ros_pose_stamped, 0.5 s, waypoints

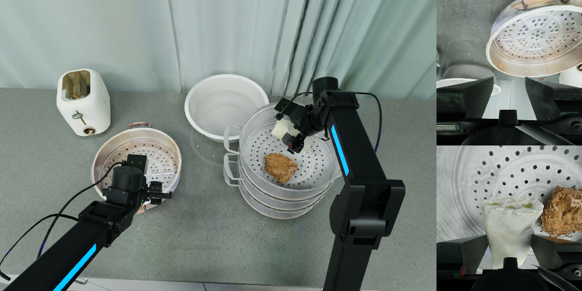R 491 -230 224, 31 25 -92, -80 59 -11, 62. L 339 188 201, 66 -5 -75, 9 100 1, 44. Camera -5 -17 949, 54 1 -84, 0 -100 -1
right_pose: {position: {x: 0.4909, y: -0.2297, z: 0.2241}, orientation: {x: -0.452, y: 0.869, z: 0.040, w: 0.199}}
right_gripper: {position: 0.0622}
left_pose: {position: {x: 0.3392, y: 0.1883, z: 0.2006}, orientation: {x: 0.042, y: 0.935, z: -0.011, w: 0.352}}
left_gripper: {position: 0.0438}

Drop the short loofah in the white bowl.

right_pose: {position: {x: 0.5620, y: -0.1275, z: 0.3280}, orientation: {x: -0.308, y: 0.874, z: 0.038, w: 0.373}}
right_gripper: {position: 0.0255}
left_pose: {position: {x: 0.3392, y: 0.1883, z: 0.2007}, orientation: {x: 0.042, y: 0.935, z: -0.012, w: 0.351}}
left_gripper: {position: 0.0437}
